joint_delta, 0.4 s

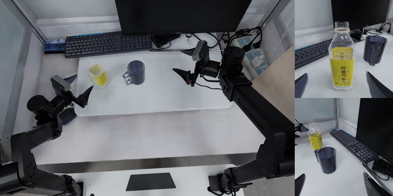R joints 4 98 64 12 -56 -17, 437 -134 180, 46 87 -20, 88 -47 -2, 86. L joints 11 96 32 60 52 3, 409 255 103, 78 -63 -9, -63 -78 1, 87. Camera 39 3 782, 39 -1 -92, -5 -100 -1

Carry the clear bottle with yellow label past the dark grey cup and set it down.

R500500500500500500501 L514478488501525497501
